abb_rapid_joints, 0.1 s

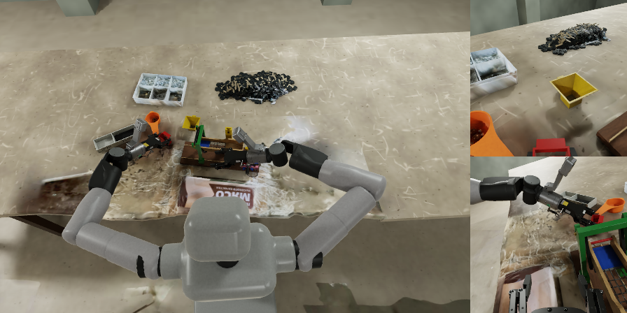R joints 107 53 -118 -110 100 6 24, 404 39 171, 15 93 -34, 94 -25 -25, 63. L joints -66 64 81 -75 -70 10 -29, 605 299 38, 68 -55 -49, -63 -78 0, 50. Camera -122 -22 1145, 48 -1 -88, -5 -100 -1
T_ROB_R: MoveAbsJ [106.7,53.5,-118.3,-110.1,99.6,6.3,23.8], vmax, fine, tool0;
T_ROB_R: g_MoveTo 63.2;
T_ROB_L: MoveAbsJ [-65.9,64.2,81.3,-74.6,-69.6,9.7,-29.2], vmax, fine, tool0;
T_ROB_L: g_MoveTo 49.9;

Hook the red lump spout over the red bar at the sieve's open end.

T_ROB_R: g_MoveTo 63.6;
T_ROB_L: MoveAbsJ [-67.2,65.0,80.8,-75.8,-69.8,11.7,-29.3], vmax, fine, tool0;
T_ROB_L: g_MoveTo 7.9;
